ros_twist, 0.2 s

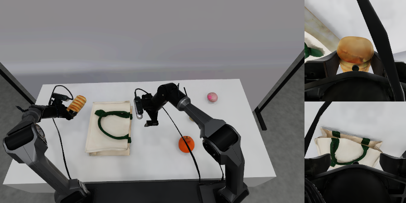R 337 36 241, 8 43 -90, -97 -18 -17, 98. L 425 451 139, 53 -22 -82, 44 90 4, 56. Camera -104 -16 994, 57 2 -82, 0 -100 -2

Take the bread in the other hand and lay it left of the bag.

right_twist: {linear: {x: 0.000, y: 0.000, z: 0.000}, angular: {x: 0.00, y: 0.00, z: 0.00}}
right_gripper: {position: 0.099}
left_twist: {linear: {x: 0.030, y: 0.095, z: -0.104}, angular: {x: -0.05, y: 0.04, z: 0.38}}
left_gripper: {position: 0.049}
